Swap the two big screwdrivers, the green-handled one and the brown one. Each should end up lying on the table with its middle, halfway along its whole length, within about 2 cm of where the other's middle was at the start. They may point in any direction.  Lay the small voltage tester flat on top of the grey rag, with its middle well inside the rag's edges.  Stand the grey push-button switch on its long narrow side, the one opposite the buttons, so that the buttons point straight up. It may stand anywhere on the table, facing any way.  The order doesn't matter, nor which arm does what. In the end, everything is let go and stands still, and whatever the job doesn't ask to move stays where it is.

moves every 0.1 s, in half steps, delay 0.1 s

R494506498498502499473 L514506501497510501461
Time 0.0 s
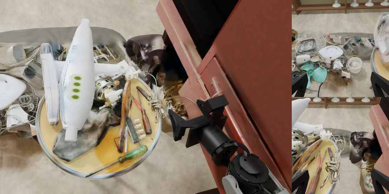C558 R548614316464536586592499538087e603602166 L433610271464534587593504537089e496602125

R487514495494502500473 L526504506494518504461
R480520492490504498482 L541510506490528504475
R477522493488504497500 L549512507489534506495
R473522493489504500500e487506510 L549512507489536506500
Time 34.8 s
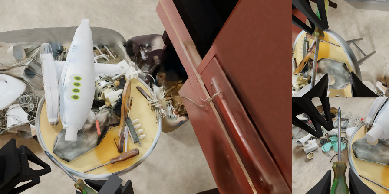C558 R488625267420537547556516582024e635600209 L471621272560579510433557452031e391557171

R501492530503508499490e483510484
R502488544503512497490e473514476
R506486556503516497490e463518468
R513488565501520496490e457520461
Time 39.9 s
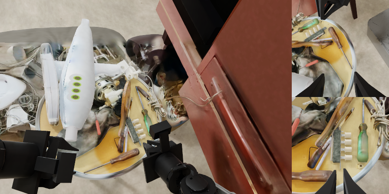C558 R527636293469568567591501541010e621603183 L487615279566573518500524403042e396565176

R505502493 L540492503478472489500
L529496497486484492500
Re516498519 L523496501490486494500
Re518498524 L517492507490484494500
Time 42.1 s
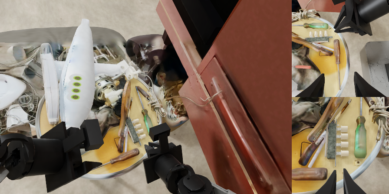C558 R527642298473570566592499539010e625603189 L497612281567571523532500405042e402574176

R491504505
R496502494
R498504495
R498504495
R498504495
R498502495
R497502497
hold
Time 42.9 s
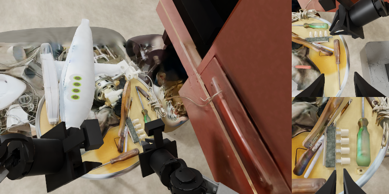C558 R526642299473570566592499539010e622604191 L497612281567571523532500405042e402574176

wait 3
R498504499e498500499
R492510499e496502500
R490512498e495502502
R494508500e497502503
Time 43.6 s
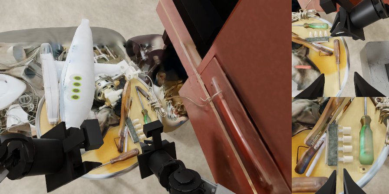C558 R525645297472571565592500539010e622605191 L497612281567571523532500405042e402574176

R499500504
R500496506
R500496506
R500498504
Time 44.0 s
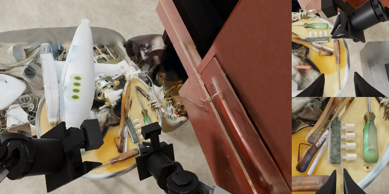C558 R525645297472571565592500539010e621605191 L497612281567571523532500405042e402574176

hold
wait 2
R501506503e501500503
R501520507e501500507
R501524509e501502509
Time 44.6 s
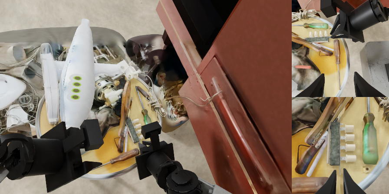C558 R525646298472570566592500539010e621605191 L497612281567571523532500405042e402574176

R500514504e500500504
R498504499
hold
hold
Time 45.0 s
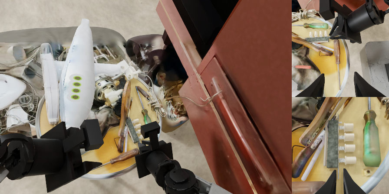C558 R525648299473570566592500539010e621605192 L497612281567571523532500405042e402574176

hold
R499502497500498500490
R499502497500498500490
hold
hold
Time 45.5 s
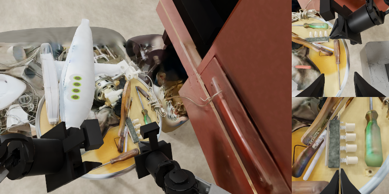C558 R524648299472570566592500539003e621605192 L497612281567571523532500405042e402574176

hold
R503492497
R506484496
R507468494
R507454492503500503498
R503440497510500506498
R506436502517500507498e533488504
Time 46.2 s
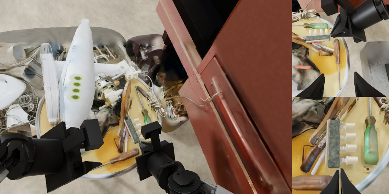C558 R524640297469568566591501541003e623604191 L497612281567571523532500405042e402574176

R504440506519500507498e534488507
R505446509519500507498
R502470501511500504498
R500490496
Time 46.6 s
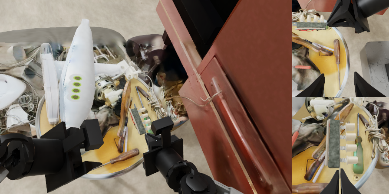C558 R526630299468559574592500540003e628602192 L497612281567571523532500405042e402574176

hold
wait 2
R501496503e500500500
R504494510506502500498e499500497
R510488519512504498498e498500495
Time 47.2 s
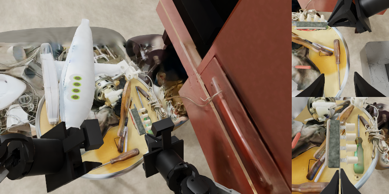C558 R526629299468557575592499539003e628602191 L497612281567571523532500405042e402574176

R515484527516506498498e494502493
R519478533522506498498e491502490
R526472543527508498498e490502487
R527466541529508497498e486504486
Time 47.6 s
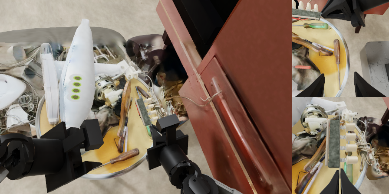C558 R530624306472545585593491535003e628602190 L497612281567571523532500405042e402574176

R527460541535508494498e484504485
R529454542538508491498e483504483
R528450539540506490498e481504482
R526448532543502489498e482504480
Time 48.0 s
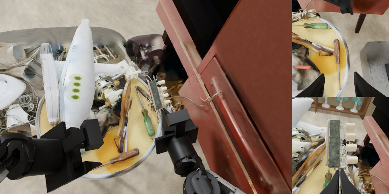C558 R536613315478520596594477526003e625602187 L497612281567571523532500405042e402574176

R521448523544500487498e481502477
R517450516543498483498e481502477
R510450508545496479498e478502478
R503454499546492477498e479502477
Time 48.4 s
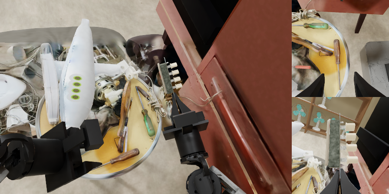C558 R539601319477489597589457517003e622603183 L497612281567571523532500405042e402574176

R495464491543488474498e479502477
R488476482540486471498e478500474
R482486476536484469498e478500474
R475498471533482466498e477500476
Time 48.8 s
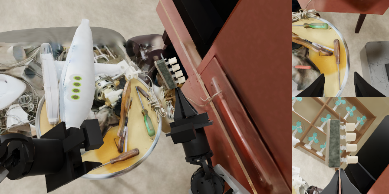C558 R536594315461466586576436509003e619603179 L497612281567571523532500405042e402574176

R472512467531482465498e479500477
R471526465527480464498e478500478
R470540462522478461498e479498477
R472550461517480462498e481498477
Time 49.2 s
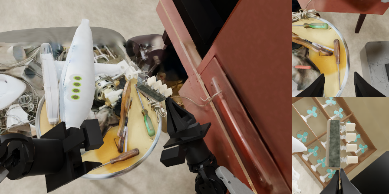C558 R529597308439463570554416503003e615603175 L497612281567571523532500405042e402574176

R475558460515480463498e480498479
R479564461511480461498e482498480
R485568466508482464498e483498483
R492568467504482467498e485498483
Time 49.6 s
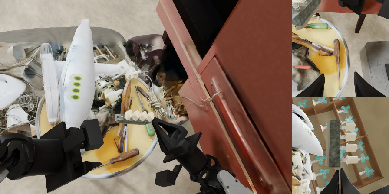C558 R524610300420478556527404500003e613602172 L497612281567571523532500405042e402574176

R494566467503484471498e484498485
R498560473502488473498e486498486
R499552476501490477498e487498489
R503542482498492482498e488498491
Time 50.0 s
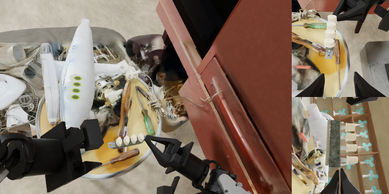C558 R523623293411494546506400499003e611602170 L497612281567571523532500405042e402574176

R505530487498494488498e491500494
R502518494500498496498e493500497
R501506498e496500499
hold
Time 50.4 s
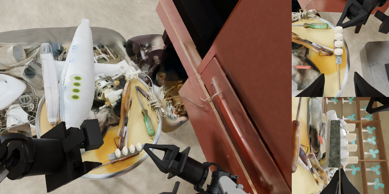C558 R524627291410500543500400500003e610602169 L497612281567571523532500405042e403574176

hold
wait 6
L519514507
L536528512
Re535496516 L557538518
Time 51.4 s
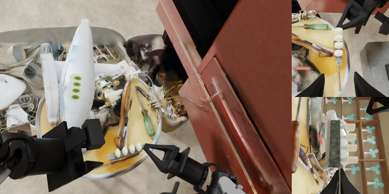C558 R524627291410500543500400500003e611602169 L500613282567570523532501405042e405576178

Re542496519 L562548518498502499500
R503504499 L545534516
R504502501 L543532517
L542538519
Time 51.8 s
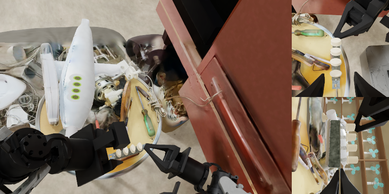C558 R525627292410500544500400500003e615601171 L509621284568570521531499405042e411582183

Re532496517 L540538518
Re536496519 L540534507
L524522505
R505500504 L513512505
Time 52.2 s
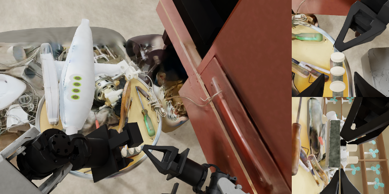C558 R524628291410500543500400500003e618601172 L516627287568570521531499405042e416586186

L504506506500500500470
L501504503499500502470
L502502501500502500483
L503502497
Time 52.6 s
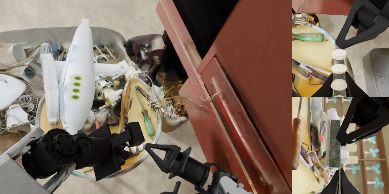C558 R525628292410500544500400500003e618601172 L516628288567571523532500405017e417586187

L504502495
L504502495
R498500499500498500522 L504502495500502500506
R498500499500498500522 L504502495
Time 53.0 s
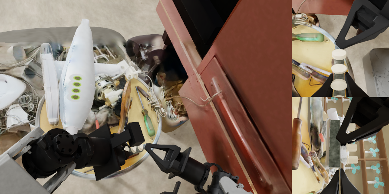C558 R525628292410500544500400500006e618600172 L516629288567571522531500405017e417587187

R498500499500500500517
R500500500500500500505 L497496507
L498496506
L499498504
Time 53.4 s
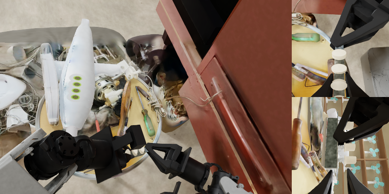C558 R525628292410500544500400500020e620600172 L516629287568571521531499405017e417587187

L497498503
R516498491 L499500504500496500500
R535496484 L500500506
R551492469498508499500e541468462 L501502513500486500500
R565496461499514497500e539456440 L506504517498476499500
R564490452499522497500 L509508521498468499500
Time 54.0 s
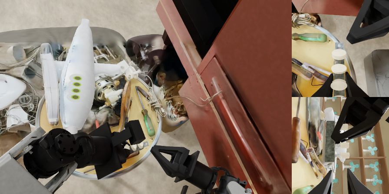C558 R532625288412499548501400499021e622596165 L515629292564571529541501409017e420589185

R559486455496530499500 L517510516496466499500
R552480452497534501500 L519508516497464497500
R550482449497534501500 L521508517499464497500
R546484456498530499500 L519510518499464497500
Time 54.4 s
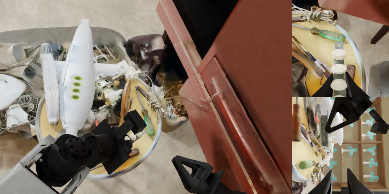C558 R543620280424499566501400500021e622586150 L515630298554571545563501423017e429596181

R540486464498526499500 L520510519497466497500
R526494483498514499500 L522512520497466497500
R509498493 L522514522497464497500
L524516520497464497500e588536484
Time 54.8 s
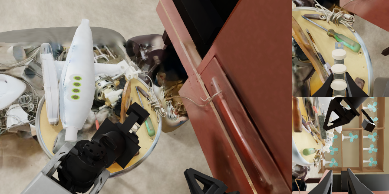C558 R548619275433500574502400501021e618580139 L517631304541570558581502441017e444604176

L528522517497464497500e590532484
L525524519497466497500
L521518523499466497500
L520512510499480497500
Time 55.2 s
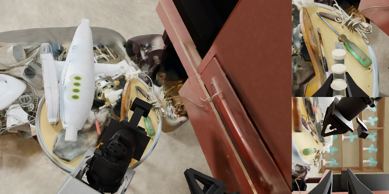C558 R548619275433500574501400501021e618580139 L518634309524570567594501465017e461610174

L522516504497486497500
L508522507498484499500
L504516512500482500500e529504503
Re491500496 L513510505499490497500e509500506
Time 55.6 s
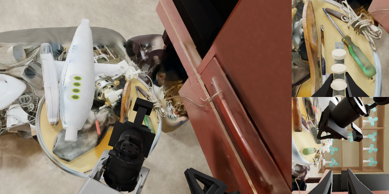C558 R548619275433500574501400501021e618580139 L520639310516572568597500476017e472612172

Re491500496 L511510500
L496510505
L493512506501496503500
L496516505
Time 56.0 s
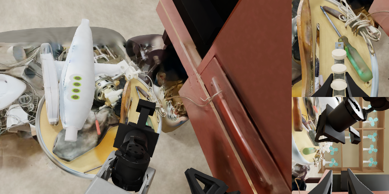C558 R548619275432500574501400501021e617580139 L522641310517571568597499477017e472612173

L499512502e483498506
Le480498507
hold
L493496501
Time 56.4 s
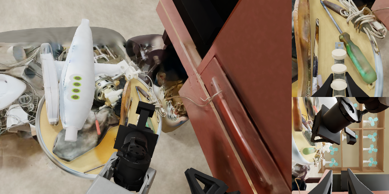C558 R548619275432500574501400501021e617580139 L522643310516572567598499478017e471612174

L496498500
hold
hold
hold
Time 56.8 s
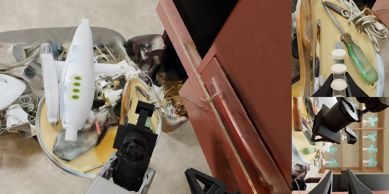C558 R548619275432500574501400501021e617580139 L522643310515572568598500478017e471612174

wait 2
L500506500
L500512500
L500516500
L500516500
L501512498498500499516e483498506
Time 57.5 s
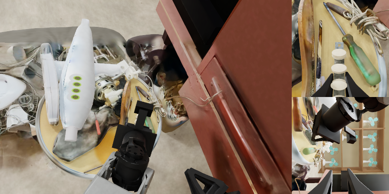C558 R548619275432500574501400501021e617580139 L521644311515571569598500479017e470612174

L503506499500500500516e483498506
L500504500500500500511
L496504499
L499504497
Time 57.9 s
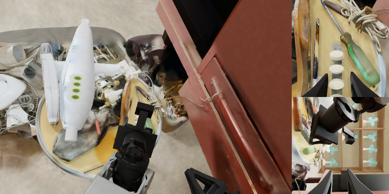C558 R548619275432500574501400501021e617580139 L522644311516571569598499478032e468611175

L499506497
L498504499
L498492495
L497480490
L496466483
L500456478503500499500e474496490
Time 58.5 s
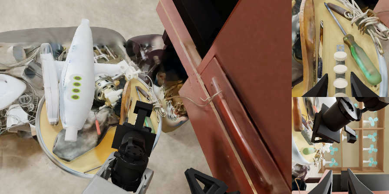C558 R548619275432500574501400501021e617580139 L521641310515571569598500479032e467611174

L499446470508502497500e461494480
L495438464514504497500
L490424466520504497528
L495420464526506495528
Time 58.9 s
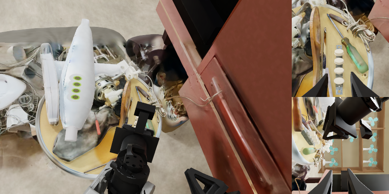C558 R548619275432500574501400501021e617580139 L520627305517564575598500478043e460610169

L497434464524508494517e437482469
L500448468519508495500e437482475
L498474482510506497500
L497490497
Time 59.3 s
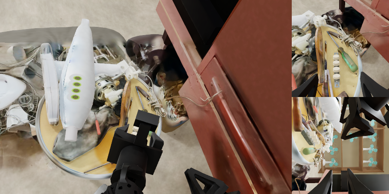C558 R548619275432500574501400501021e617580139 L520617298522553582596500474060e452608164

L501496503
L504496501
hold
hold
